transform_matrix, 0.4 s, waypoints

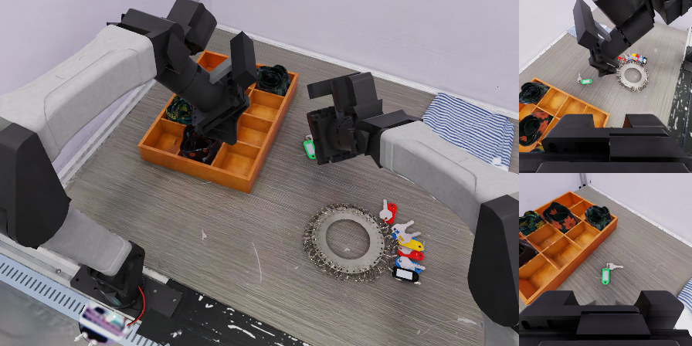R 389 62 76, 51 44 -74, 67 -74 2, 38. L 277 222 172, 29 -58 -76, -88 -48 3, 13. Camera -126 -3 719, 53 22 -82, 40 -92 1
right matrix: 0.538 0.668 0.515 0.389 0.503 -0.744 0.439 0.062 0.676 0.023 -0.736 0.076; gripper: 0.038
left matrix: 0.380 -0.879 0.289 0.277 -0.659 -0.477 -0.582 0.222 0.649 0.030 -0.760 0.172; gripper: 0.013

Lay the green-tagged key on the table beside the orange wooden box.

right matrix: 0.531 0.676 0.511 0.385 0.500 -0.737 0.455 0.063 0.684 0.014 -0.729 0.081
left matrix: 0.379 -0.879 0.288 0.276 -0.659 -0.475 -0.583 0.222 0.649 0.031 -0.760 0.172; gripper: 0.014
